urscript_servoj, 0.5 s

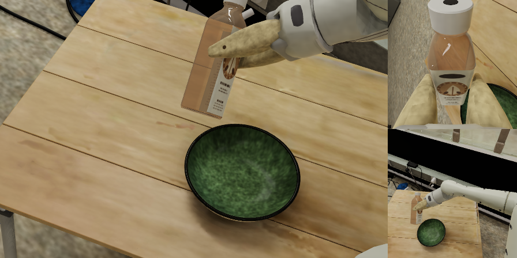R joints -13 46 61 85 11 39 -6, 535 172 214, -1 78 -63, 50 -54 -68, 68. Camera -151 168 853, 63 3 -78, 19 -98 11
servoj([-0.2203, 0.7964, 1.0702, 1.4774, 0.1890, 0.6886, -0.1073])
rq_move(139)

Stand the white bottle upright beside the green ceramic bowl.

servoj([-0.2174, 0.8542, 1.1850, 1.7351, 0.3588, 0.1842, -0.5682])
rq_move(207)
